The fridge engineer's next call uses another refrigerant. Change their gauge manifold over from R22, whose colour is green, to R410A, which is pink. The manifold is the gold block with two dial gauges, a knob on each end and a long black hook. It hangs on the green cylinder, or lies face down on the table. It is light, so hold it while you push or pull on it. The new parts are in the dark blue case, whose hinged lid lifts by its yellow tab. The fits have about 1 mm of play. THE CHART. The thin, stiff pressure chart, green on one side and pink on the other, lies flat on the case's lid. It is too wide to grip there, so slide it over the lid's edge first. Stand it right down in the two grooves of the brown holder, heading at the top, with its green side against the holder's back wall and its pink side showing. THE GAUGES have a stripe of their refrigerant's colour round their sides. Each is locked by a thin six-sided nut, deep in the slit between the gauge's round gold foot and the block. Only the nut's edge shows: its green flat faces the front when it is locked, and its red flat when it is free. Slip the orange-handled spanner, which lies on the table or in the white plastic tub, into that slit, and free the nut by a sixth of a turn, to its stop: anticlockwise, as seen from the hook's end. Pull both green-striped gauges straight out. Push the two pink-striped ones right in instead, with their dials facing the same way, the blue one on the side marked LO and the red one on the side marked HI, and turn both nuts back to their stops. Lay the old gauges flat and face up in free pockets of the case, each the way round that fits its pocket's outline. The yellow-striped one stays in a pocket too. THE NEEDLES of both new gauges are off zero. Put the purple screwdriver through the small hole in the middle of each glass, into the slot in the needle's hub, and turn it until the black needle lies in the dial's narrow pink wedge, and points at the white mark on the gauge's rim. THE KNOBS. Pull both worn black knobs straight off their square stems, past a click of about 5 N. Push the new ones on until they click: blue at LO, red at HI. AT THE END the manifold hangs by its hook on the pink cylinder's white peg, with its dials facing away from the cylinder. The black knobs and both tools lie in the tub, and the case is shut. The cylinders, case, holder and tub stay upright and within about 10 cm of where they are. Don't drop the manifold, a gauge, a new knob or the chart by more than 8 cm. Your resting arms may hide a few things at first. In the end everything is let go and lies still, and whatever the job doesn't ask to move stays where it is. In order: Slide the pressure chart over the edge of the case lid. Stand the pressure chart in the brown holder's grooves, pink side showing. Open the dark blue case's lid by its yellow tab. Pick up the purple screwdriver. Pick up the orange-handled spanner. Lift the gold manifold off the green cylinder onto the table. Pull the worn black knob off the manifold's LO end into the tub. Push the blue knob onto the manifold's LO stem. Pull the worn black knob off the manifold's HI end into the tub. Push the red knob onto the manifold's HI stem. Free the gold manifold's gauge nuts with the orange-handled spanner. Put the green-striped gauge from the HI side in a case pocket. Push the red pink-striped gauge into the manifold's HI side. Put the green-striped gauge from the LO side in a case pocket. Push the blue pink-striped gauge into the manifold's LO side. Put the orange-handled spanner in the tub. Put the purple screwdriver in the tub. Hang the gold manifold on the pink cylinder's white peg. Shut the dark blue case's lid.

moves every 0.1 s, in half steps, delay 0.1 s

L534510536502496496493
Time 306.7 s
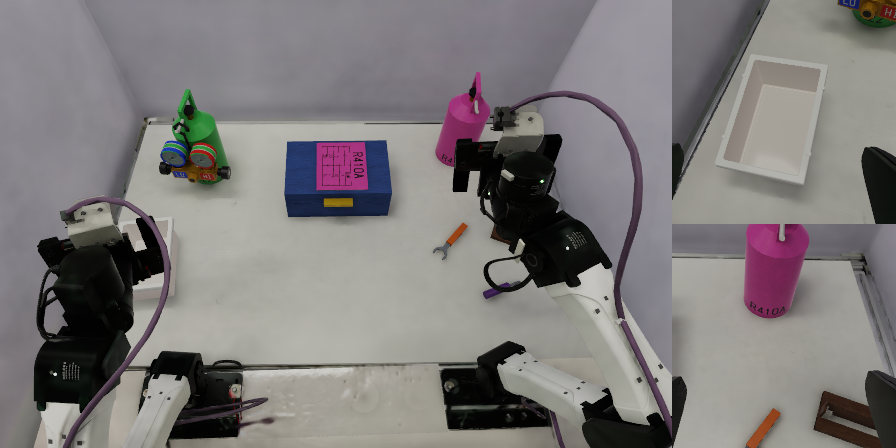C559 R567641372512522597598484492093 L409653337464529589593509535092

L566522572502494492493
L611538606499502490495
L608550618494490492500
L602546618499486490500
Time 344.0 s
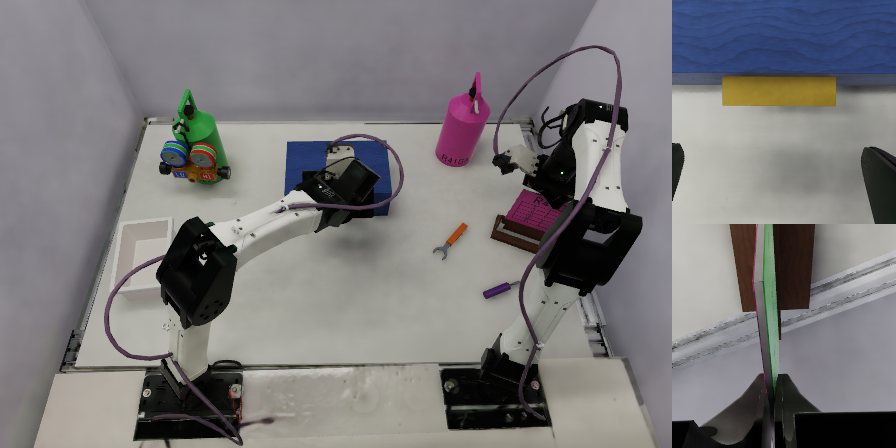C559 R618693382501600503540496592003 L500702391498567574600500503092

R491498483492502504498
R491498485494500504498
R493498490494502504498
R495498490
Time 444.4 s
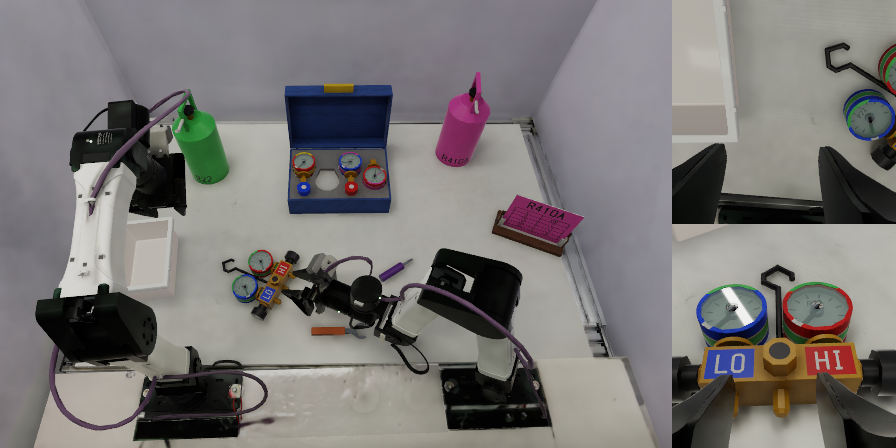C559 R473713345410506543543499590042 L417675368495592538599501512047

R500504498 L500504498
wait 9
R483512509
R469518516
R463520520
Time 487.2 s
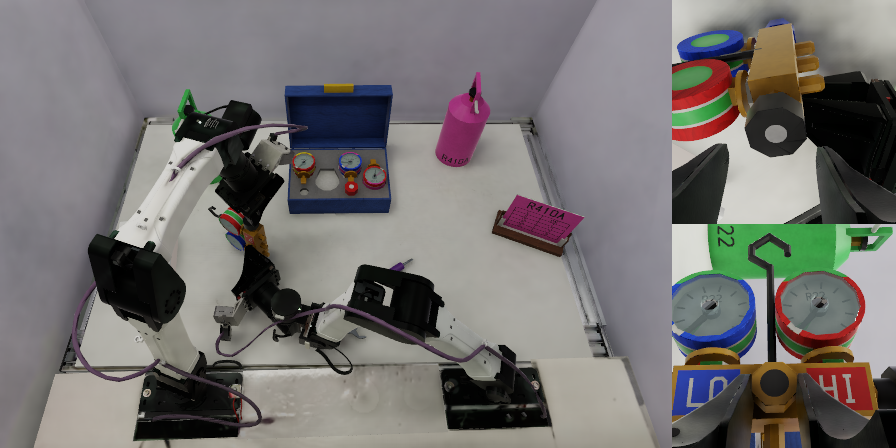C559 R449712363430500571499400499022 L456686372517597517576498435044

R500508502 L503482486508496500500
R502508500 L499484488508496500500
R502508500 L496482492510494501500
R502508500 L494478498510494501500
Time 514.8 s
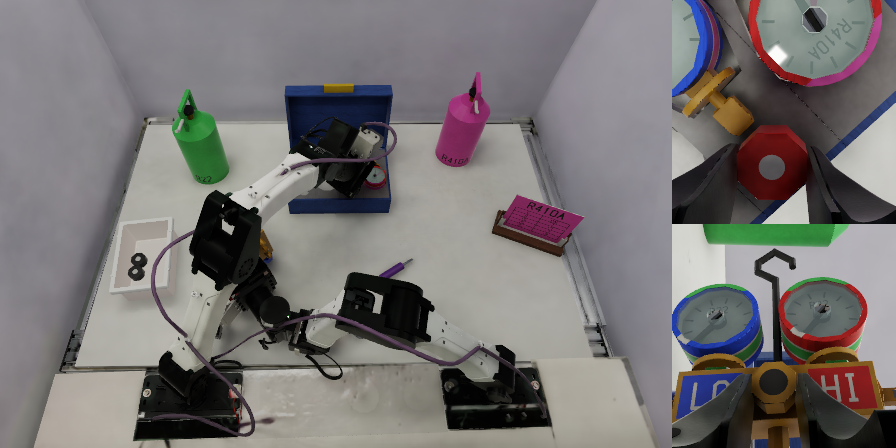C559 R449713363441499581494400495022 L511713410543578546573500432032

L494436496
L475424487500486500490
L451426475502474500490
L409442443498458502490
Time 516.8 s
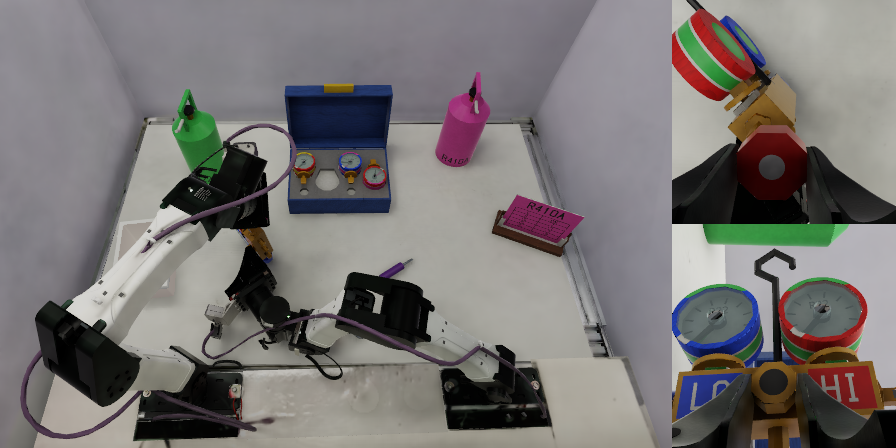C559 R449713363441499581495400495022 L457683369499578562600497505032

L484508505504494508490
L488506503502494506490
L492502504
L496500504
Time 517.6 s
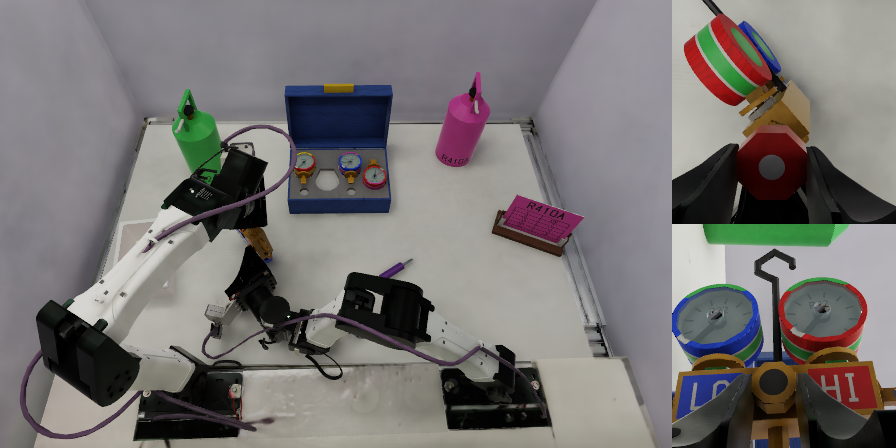C559 R449713363441499581495400495022 L454683370494577564600500509032

hold
L500502500510506503490
L500502502520512505490
L496502496522514505490
L496490494524516505490
L502482498520514505490
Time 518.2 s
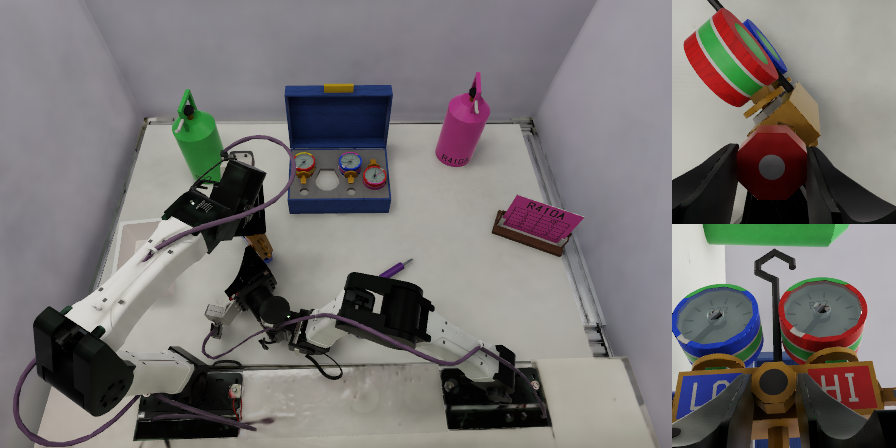C559 R449713363441499581495400495022 L453687369495574567600501507032

L504492498512512505490
L506498500506508504490
L506504500504508504490
L504506498504506504490
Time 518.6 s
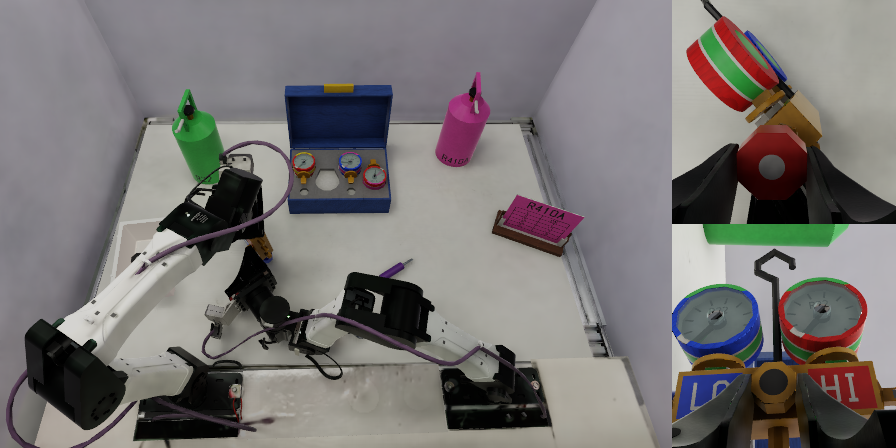C559 R449713363441499581495400495022 L453687369496571571600501505032

L502510496502506504490
L500512496502506504490
L498506496500506504490
L498502494500506504490
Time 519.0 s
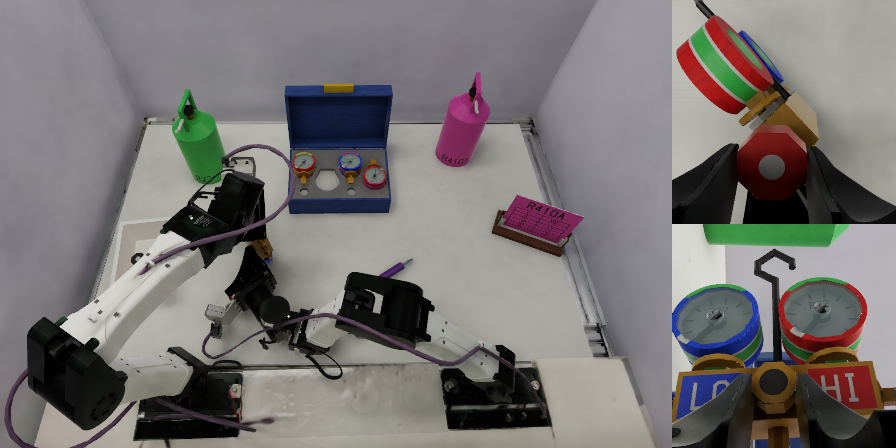C559 R449713363441499581495400495022 L454689369497570571600501504032

L500500494500506506490
L502500494500506506490
L500500494500506506490
L498500494500506506490
L498500494500504504490
L498500494
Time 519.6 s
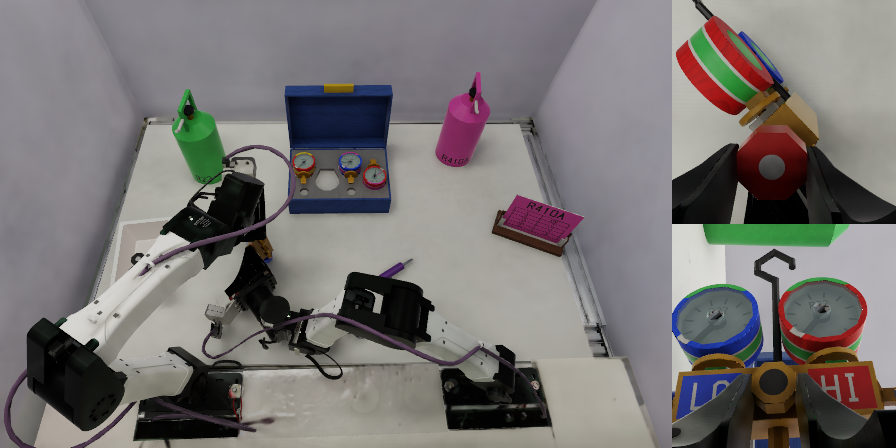C559 R449713363441499581495400495022 L454689369497570571600501503032

L498500494
L498500494
L498500496
L498502496
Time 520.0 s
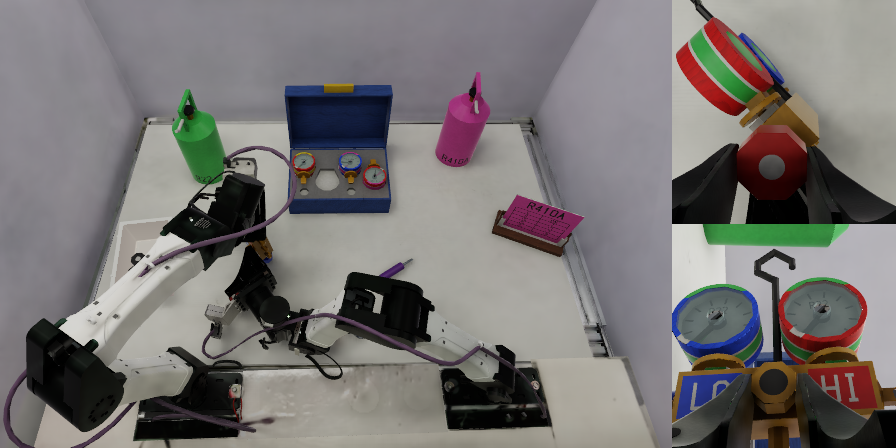C559 R449713363441499581495400495022 L454689369497569572600502502032

L498502496
L498500496
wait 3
L498512496496500502490
L496524494494500504490
L495536486490500505490
L495550480486502507490
L493560474479502509490
L492568470475502511490
L492564470475502511490
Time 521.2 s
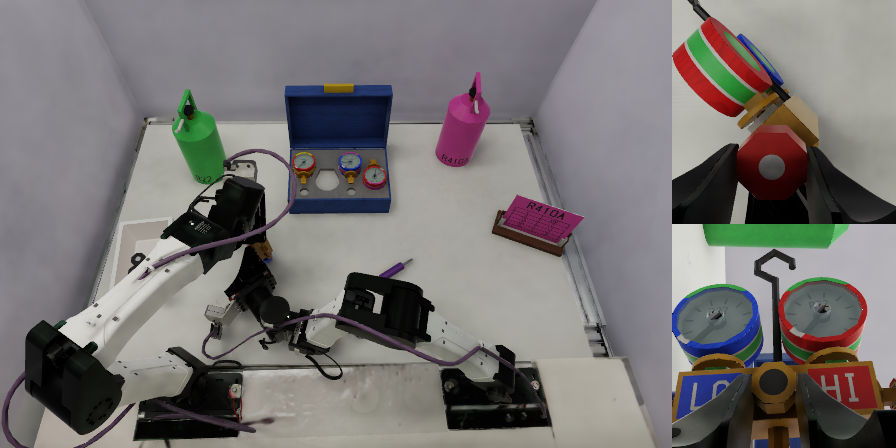C559 R449713363441499580494400495022 L454690369497569573600502502032

L491558474477502511490
L491554476477502509490
L495538484484500507490
L496524492492500506490
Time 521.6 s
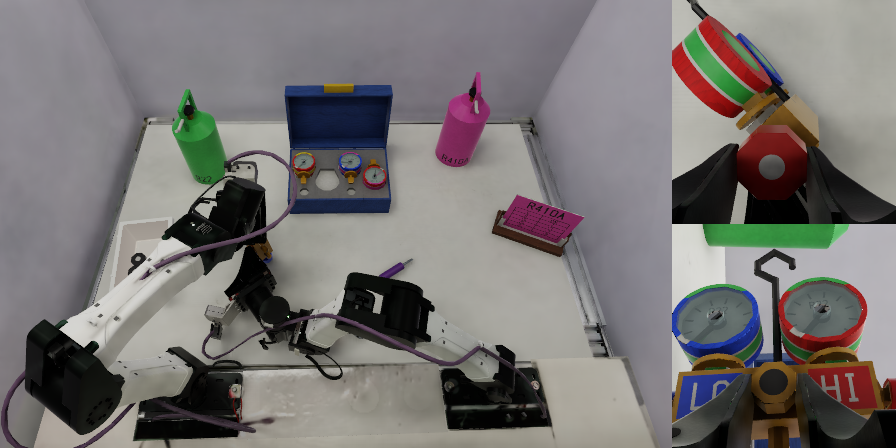C559 R449713363441499580494400495022 L454691369497569573600502502032

L496524492490500505490
L497526490490500505490
L495526490490500505490
L495526490490500505490
L495526490490500505490
L497526490490500505490
L497526490490500505490
L495526490490500505490
L497524490490500503490
L496522492492500504490
L496522492492500504490
L497522490492500504490
L497522490490500503490
L495522490490500503490
L495522490490500503490
L495522490490500503490
L497522490490500503490
L497522490490500503490
L495534482486502505490
L493546476482502507490
L492556470477504509490
L492566464474504509490
L492560466476504509490
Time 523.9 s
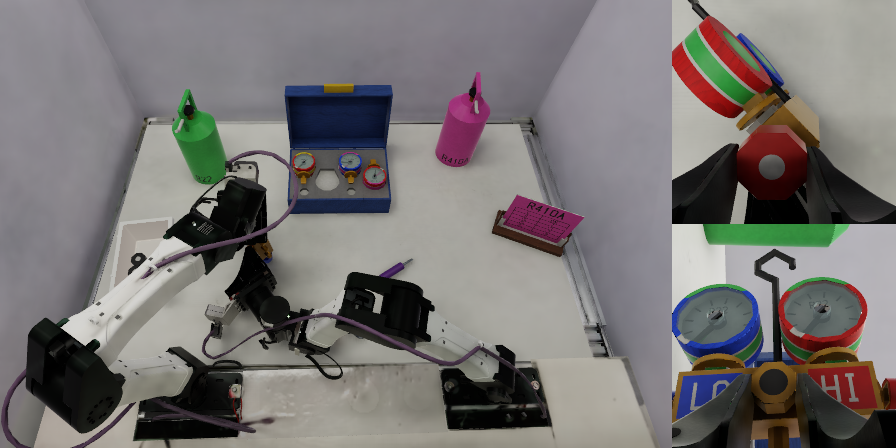C559 R449713363441499581495400495022 L454691369497568573600503502032

L492556468477504509490
L490554467477504509490
L491544476482502507490
L493532484488502505490
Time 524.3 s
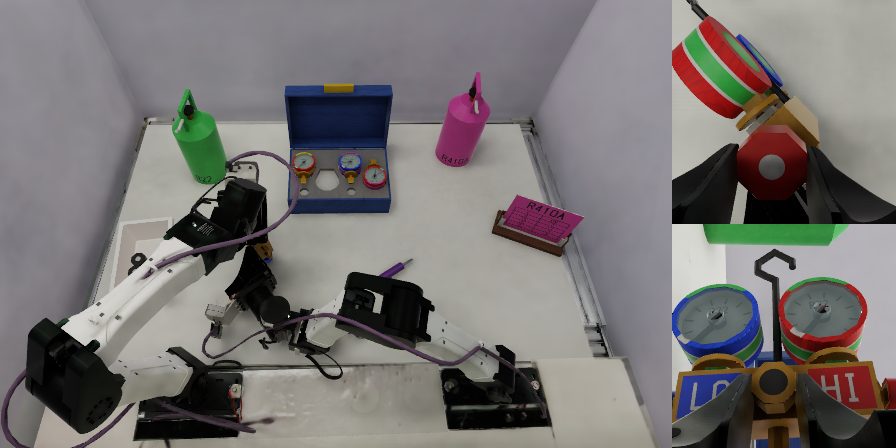C559 R449713363441499581495400495022 L454691369497568573600503502032

L495524488492500504490
L496516492494500502490
L496518492494500502490
L496522492492500504490
L497526490492500504490
L497526490492500504490
L497528490490500503490
L496526492492500504490
L497526490490500503490
L497526490490500503490
L497526490490500503490
L497526490492500504490
L497526490492500504490
L497526490490500503490
L497526490490500503490
L499526488484504497490
L503524486480506491490
L505518486479506487490
L505512488477504485490
L503510490481504489490
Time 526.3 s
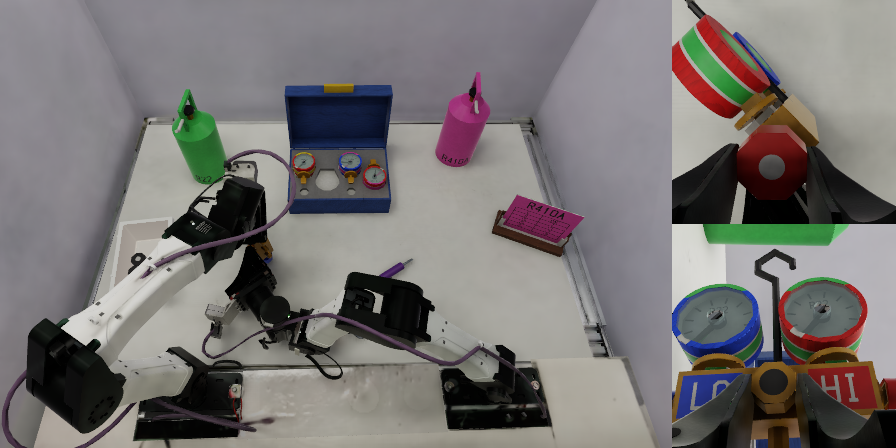C559 R449713363441499581495400495022 L454691369499570571600500502032

L503508490486502493490
L499522480484504497490
L498540470478504501490
L494554462472504503490
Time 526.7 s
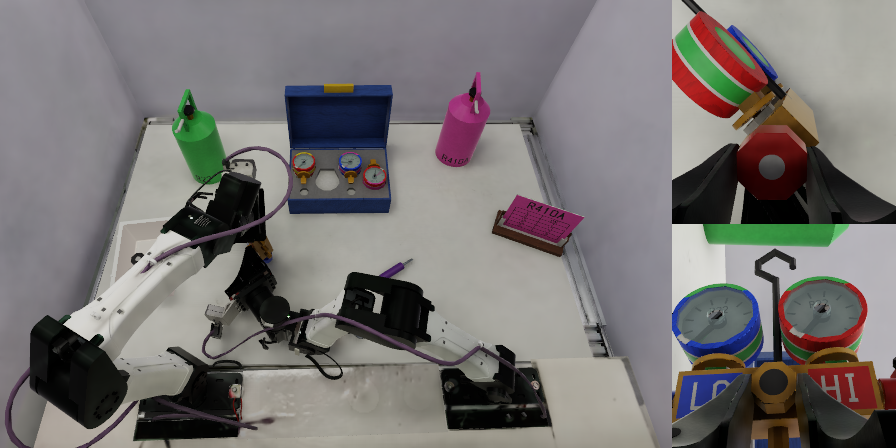C559 R449713363441499581494400495022 L454692369500573569600498502032

L492568454466504504490
L492568454466504504490
L494558458470504502490
L494554458472504503490
L496542468478504501490
L499530478484502497490
L501520484488502497490
L505512490492502496490
L503518490490502495490
L503520488490502497490
L503520488490502497490
L503520488490502497490
L503520488490502497490
L503520488490502497490
L503520488490502497490
L503520488490502497490
L503520488490502497490
L503520488490502497490
L503520488490502497490
L503520488490502497490
L503520488490502497490
L503520488490502497490
L503520488490502497490
L503520488490502497490
L503520488490502497490
L503520488490502497490
L503520488490502497490
L503520488490502497490
R502498500 L503520488490502497490
R502496502500502502490 L503520488490502497490
R553478513500512504490 L501520490490502497490
R603458524500520504490 L501518490490502497490
R644442534500528502490 L498510496496500500490
R674428549500540504490 L486502505504494508490
R689412570503552510490 L466506504501490516514
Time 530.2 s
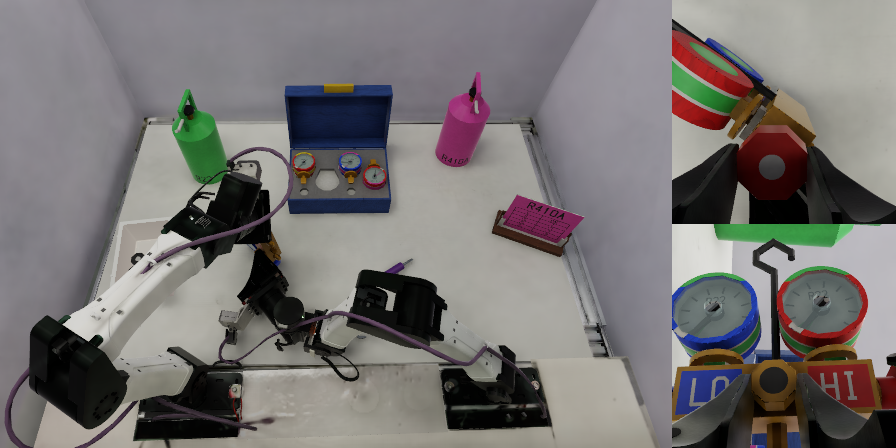C559 R457713360437505577489401497022 L460692368511574567599489496032

R705396593505562516490 L442510503501488526513
R718382622509574523490 L428474504502490534513
R727368644512582531490 L430434500502492532500
R741358679516598541490 L451444479506514528488
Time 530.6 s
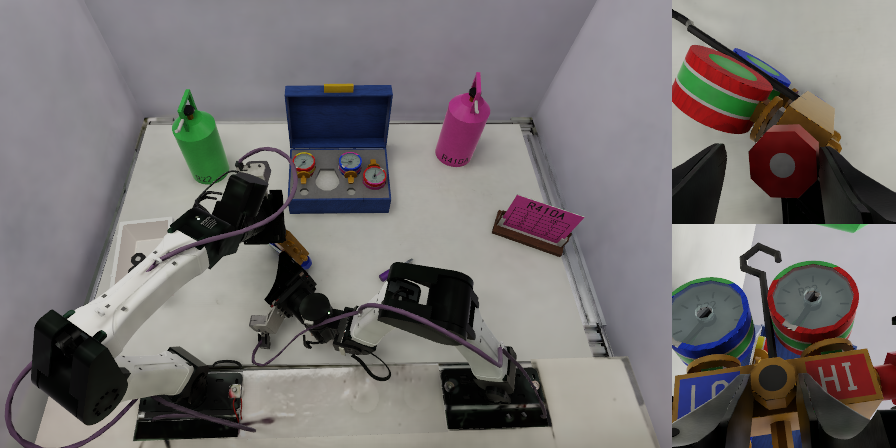C559 R470712360435516575473404497023 L466691368519573566598481492047

R757368704516608543490 L471474450509538526488
R765386714514614543490 L484526419507556526490
R707386667518586531478 L538518432518570503500
R611392588521550527478 L577498452527578483500
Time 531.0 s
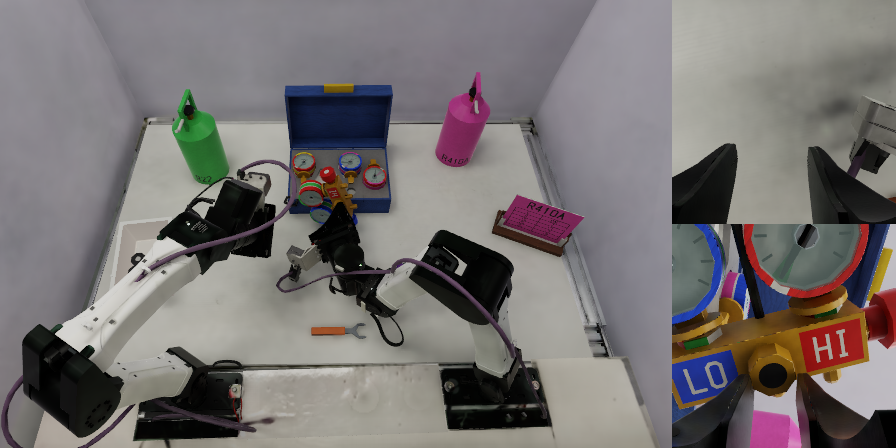C559 R505704390473512596481402507011 L460695358518580557597495478035

R544390542525526525500 L598488463533582474500
R511414517521512521500 L608478474538582466500
R506436508517508515500 L613474476542582460500
R500500500500500500500 L500500500500500500500
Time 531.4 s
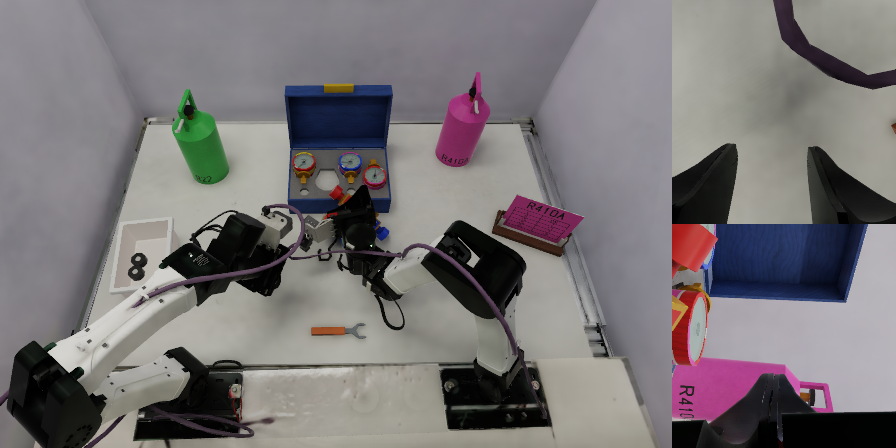C559 R514698397486507599486401505000 L467706344538581544583491444035

L500500500500500500500
L495484518502490500500
L517470521513498489500
L524456531519498483500
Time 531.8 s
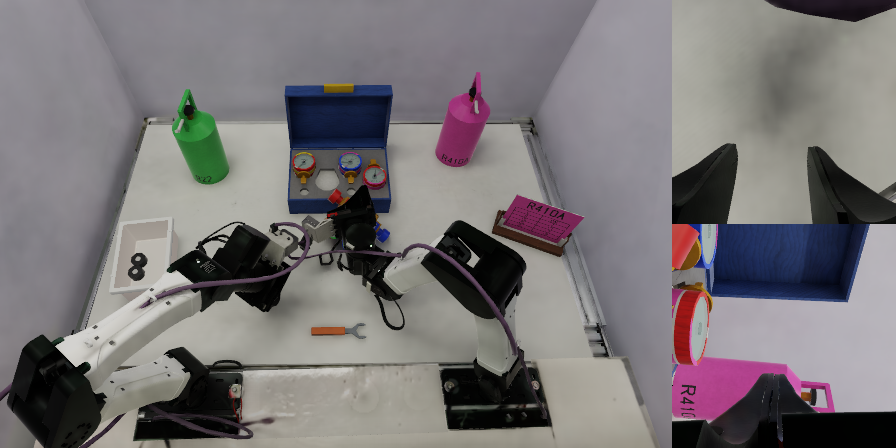C559 R514698397486507599487401505000 L465713338536587535580491440035

L528454534521498483500
L528452536521498483500
L528452536521498483500
L526454535521498483500
L526458535519498483500
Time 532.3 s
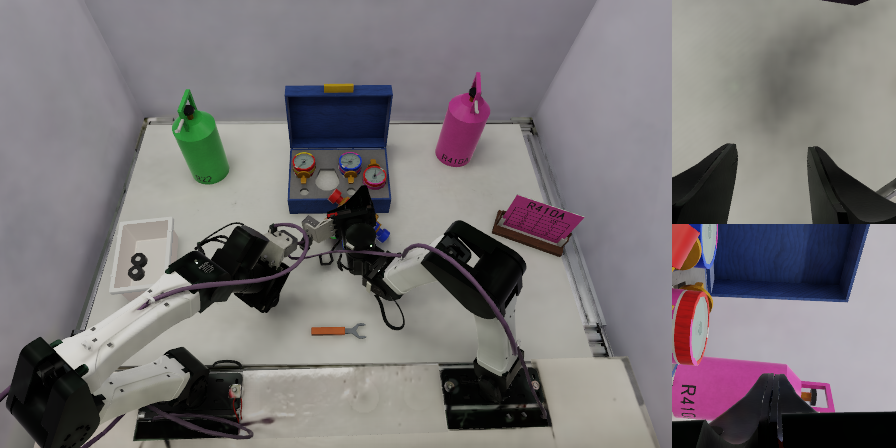C559 R514698397486507599487401505000 L465712338536586536580491440035

L524466533517498487500
L519476525511498491500
L511488513506500494500
L504498506
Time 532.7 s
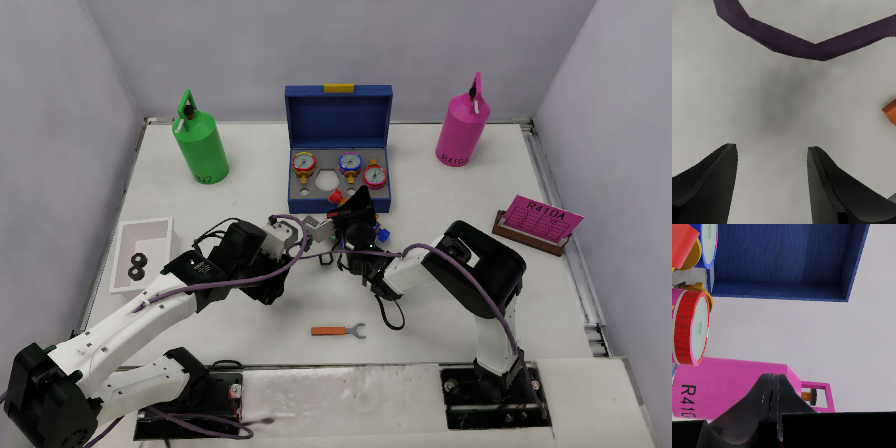C559 R514698397486507599487401505000 L468707342541581542579491440035

hold
L498506498
L496506496
L496506496
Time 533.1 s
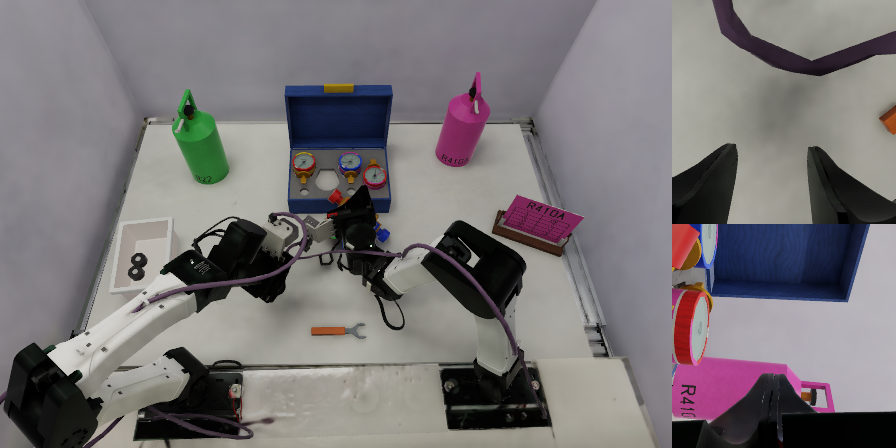C559 R514698397486507599486401505000 L469706343542580543579491440035

R522496463486496507540 L498506496
R544494424471494514540 L498506496
R549496412453490526539 L498506496
R536496422440490537509 L498506496
R521524445428492538505 L498506496
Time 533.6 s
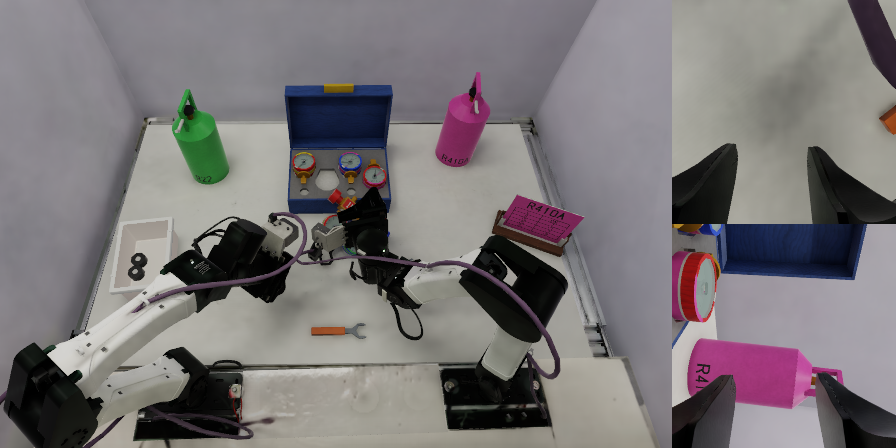C559 R519692388482515597495401514044 L469706343542580543579491440035

R517566451414490529500 L498506496
R516574457413498525500 L498504496
R522566459413504525500 L498504496
R524552459416518528500 L498504496
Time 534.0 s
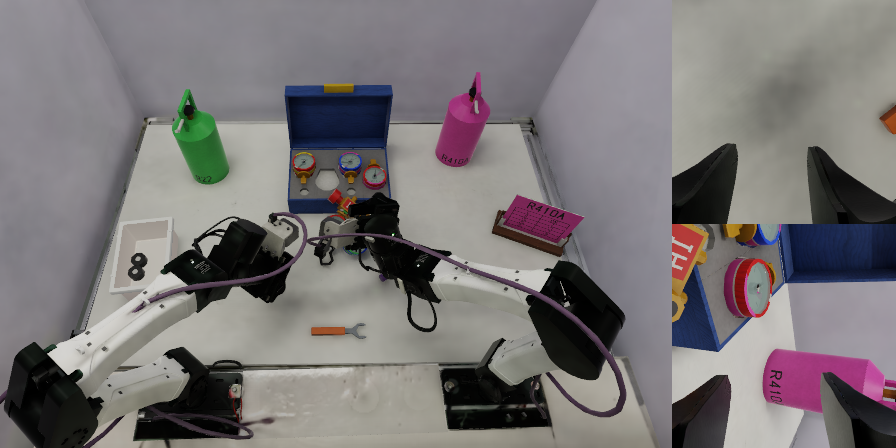C559 R520693381472539587511411544046 L469707343542580543579491440035

R522542459418528528500 L496504496
R520538459421532526500 L498504496
R518542459419534524500 L498504496
R518552461417536522500 L498504496
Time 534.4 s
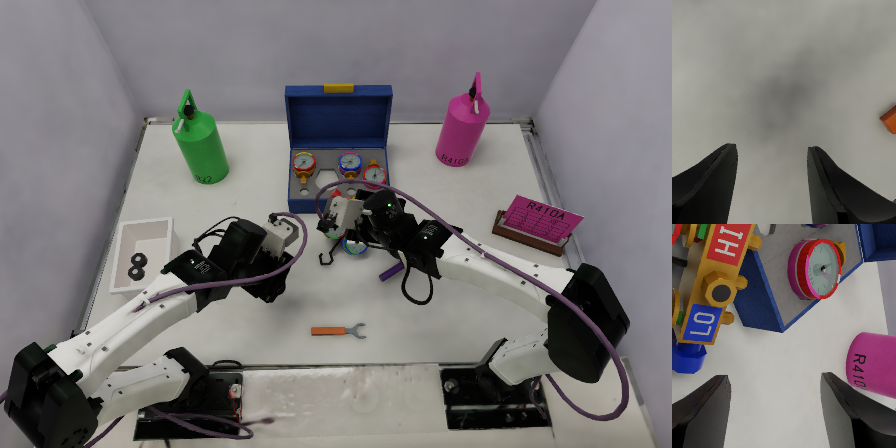C559 R521693378471561574529432567046 L469707343542580543579491440035

R516554463415536519500 L498504496
R496552492425536522500 L498502496
R479550519433536522500
R472564539451528515500
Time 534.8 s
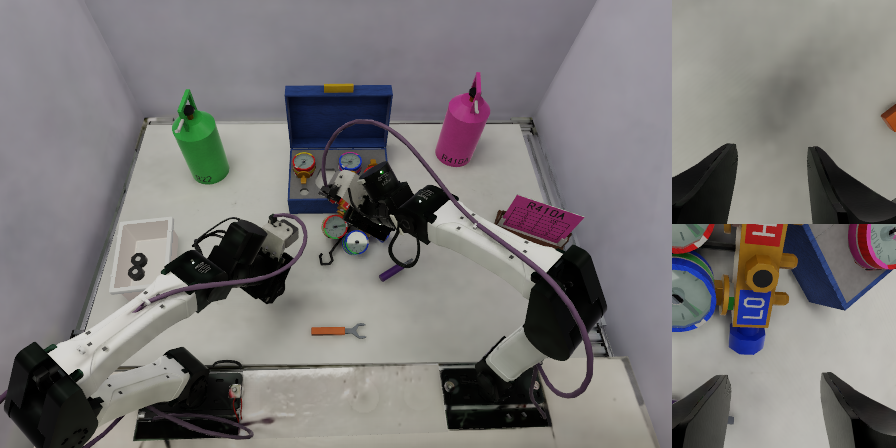C559 R521697379474579556547460578046 L468707343541580543579491440035

R472576545466520506500
R487560523478512501500
R495532510486508501500
R500506502494506502500
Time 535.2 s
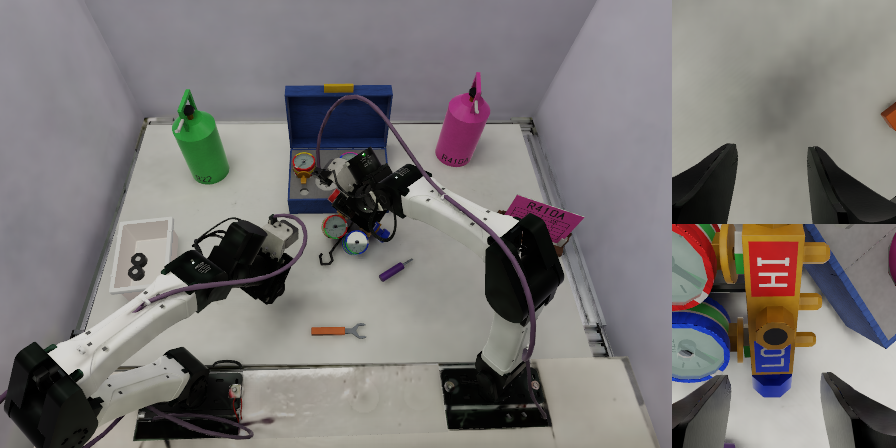C559 R516707385476586545556474579046 L468707342541581542579491440035

R502494502496504504500
R502494504496504502500
R504494504
R504496502
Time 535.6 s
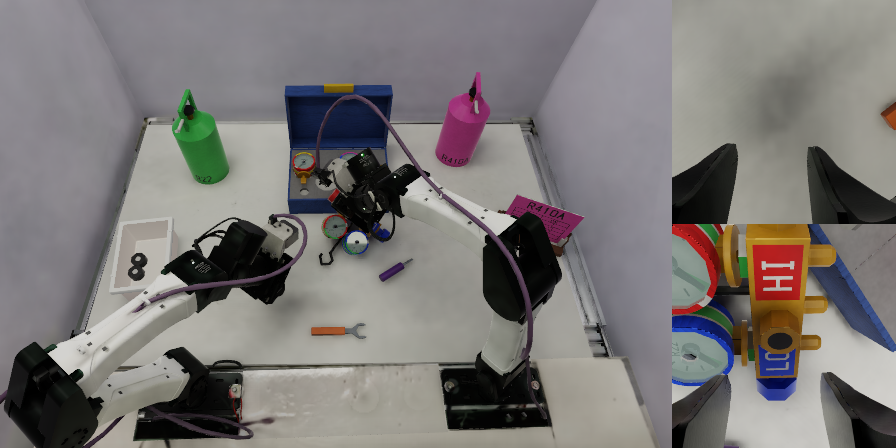C559 R516707386475586545556475579046 L468707342541581542579491440035

R508506498
R508512494494502498500
R504512494
R500508496
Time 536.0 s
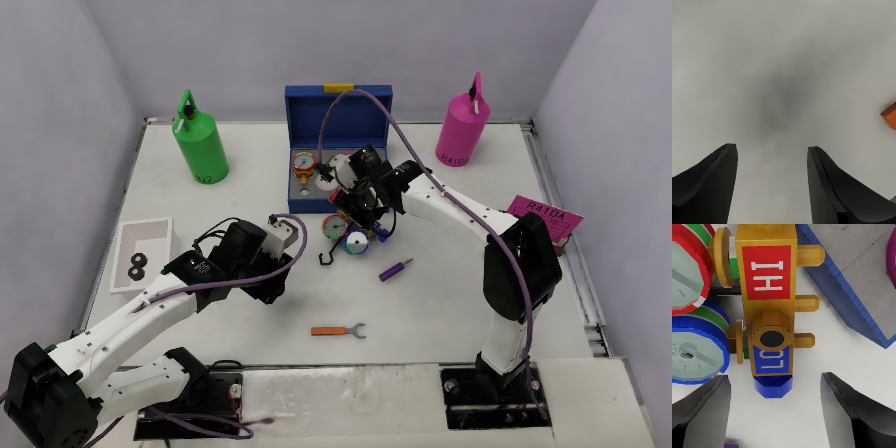C559 R516706386475586545558476578046 L468707342541581542579491440035

R500506498
R500504498
hold
hold
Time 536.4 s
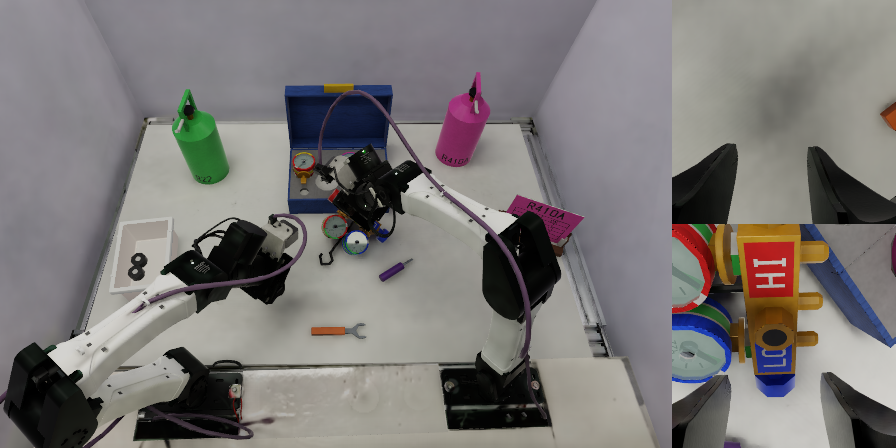C559 R516707386476587544558477578046 L468707342541580542579491440035

hold
R491516510
R485528519498500502500
R485528519
R483526523
R483512527506502504500
R482500529508502506500
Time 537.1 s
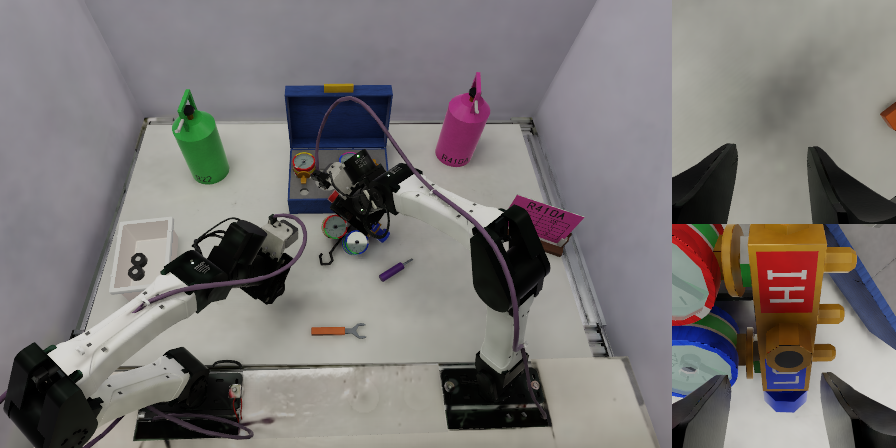C559 R516713386478589540557479579046 L468707342541580542579491440035

R483502527508502506500
R485502527508502506500
R487500525508502506500
R487502525506502504500
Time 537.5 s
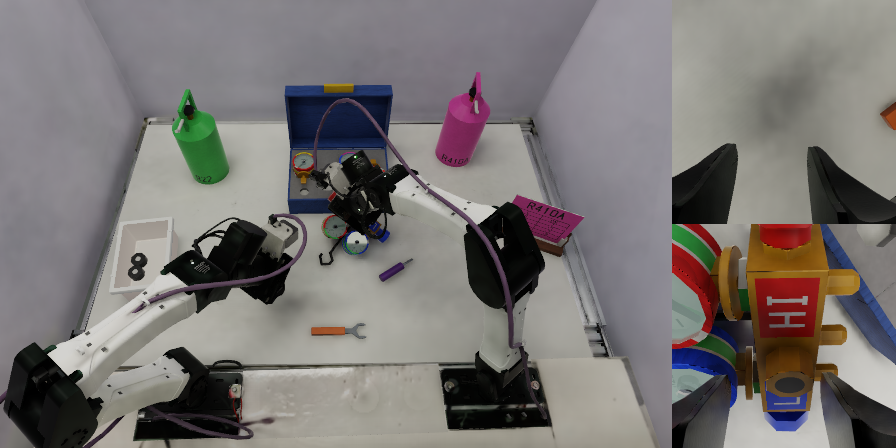C559 R514715388477589540558479579046 L468707342541580542579491440035

R489504523506502504500
R489506523506502504500
R491500520506502504500
R493498516506502502500
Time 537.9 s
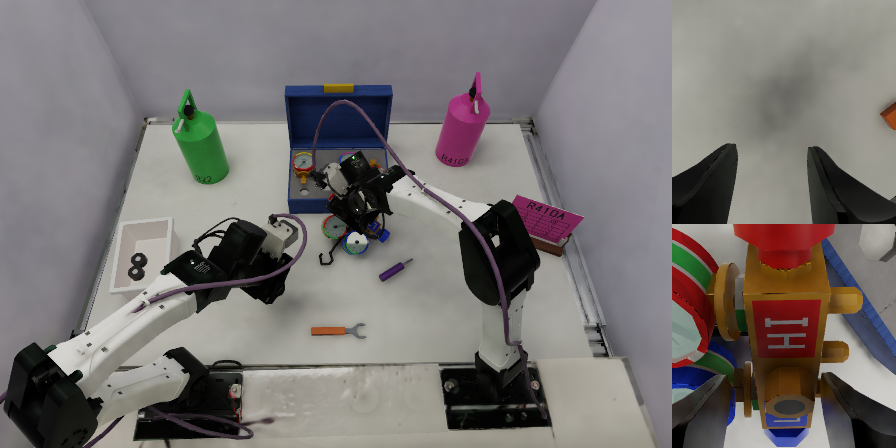C559 R513718389477588541558479579046 L468707342541580542579491440035

R495496514
R495494514
R495494514
R495494514
R497492512504500502460
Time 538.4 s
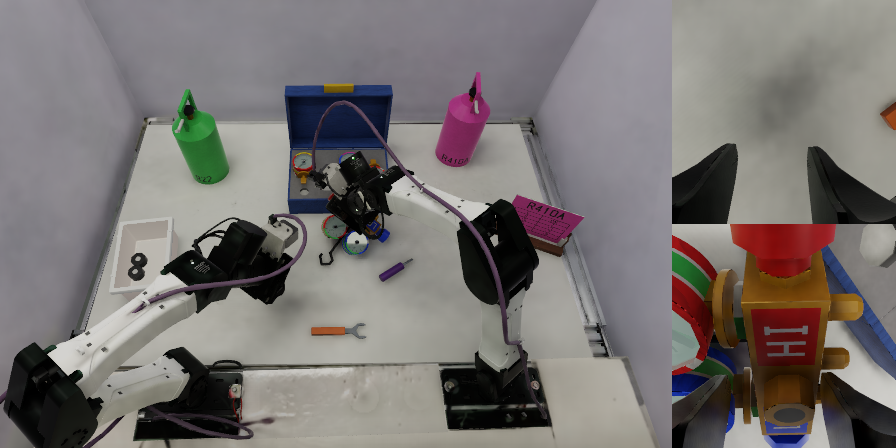C559 R513718389477588541558479579046 L468707342542580542579491440035

R497492510504500502460
R498492506502500502466
R496492504502500502471
R496492504502500502471
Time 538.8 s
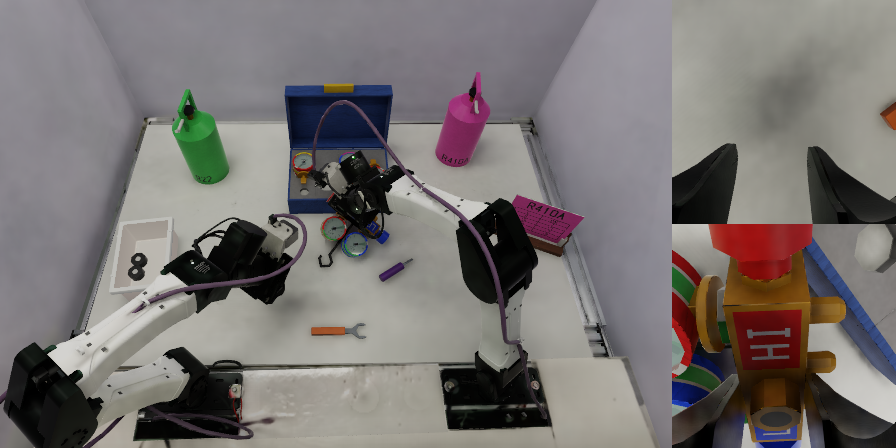C559 R513718390477588541558479578030 L468707342542580542579491440035

R496492504502500502471
R496492504
R498492504
R498492504
R498494502
R498494504
R498494502
R498494502
R498496502
R498496502
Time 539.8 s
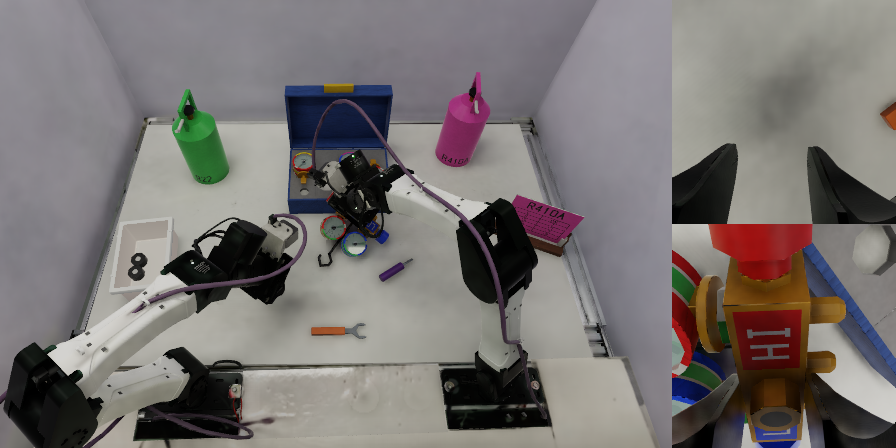C559 R513718390476588541558479578030 L468707342542580542579491440035

R500496502
R498496502
R498496502
R498496502
R500496502
R498496502
R504484494500500500490
R509472486498500498490
R515454479
R520440469494502496490
R523432453486512499490
R521424443480524503490
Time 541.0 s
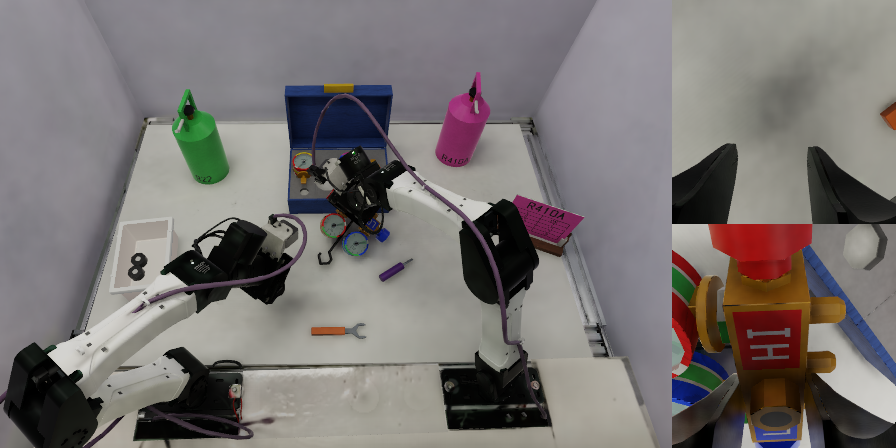C559 R513714390477588540559480578030 L468707342542580542579491440035

R511444441472542506490
R503470436462556508490
R496496432456566508490
R492520427448570503490
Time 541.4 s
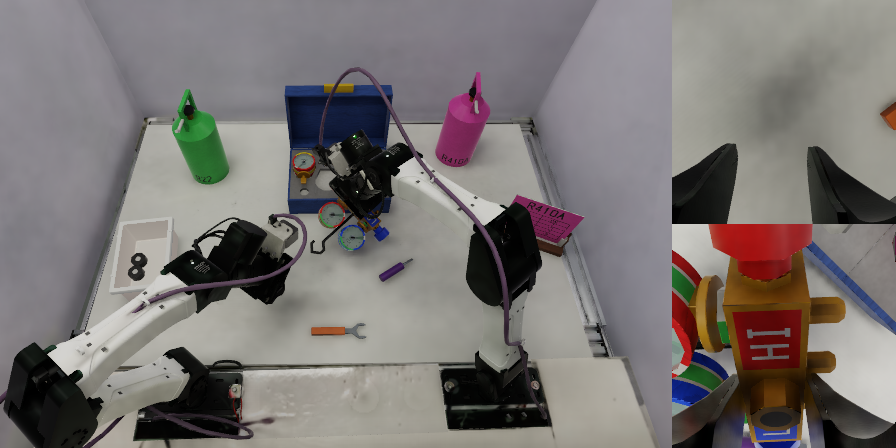C559 R513703387478590538574490566030 L468707342542580542579491440035

R490544425444572499490
R492550423442572495490
R494542422444574493490
R492532421448576491490
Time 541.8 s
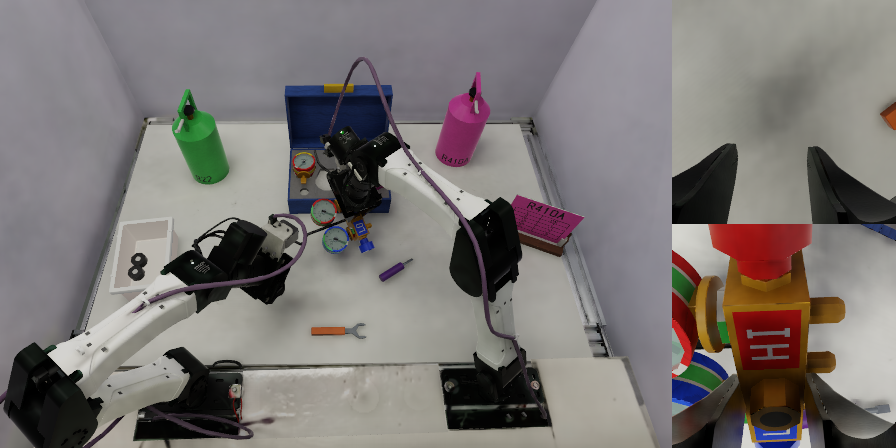C559 R509705383485595528592503538030 L468707342542580542579491440035

R490526421450576489490
R490528421453576487490
R488538425455572486490
R488546431457568486490
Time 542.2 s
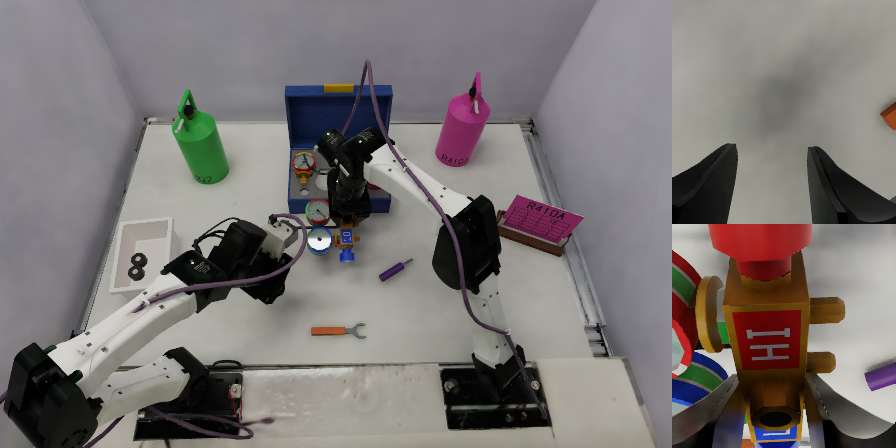C559 R504707378492598517600508503030 L468707342542580542579491440035

R493554444467548486490
R498560454475530489490
R508562458481516489490
R512568463482506491490
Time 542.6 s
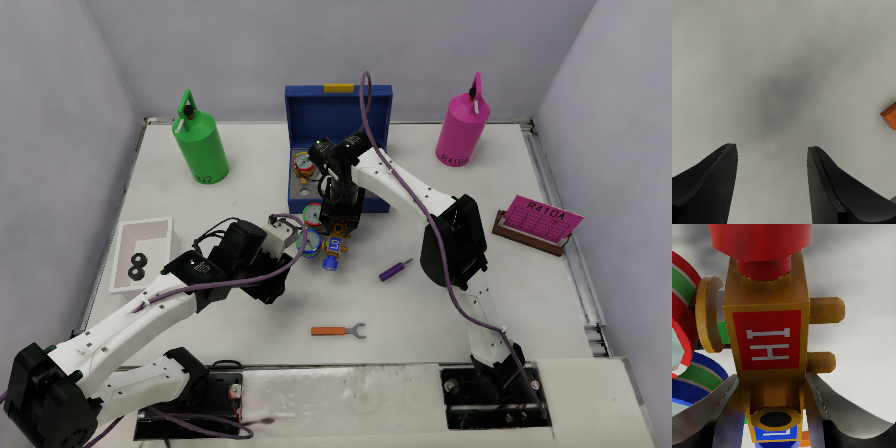C559 R500712376496599511598507479030 L468707342542580542579491440035

R516574461483502489490
R516570463482500491490
R516566463482498491490
R518566459483498489490
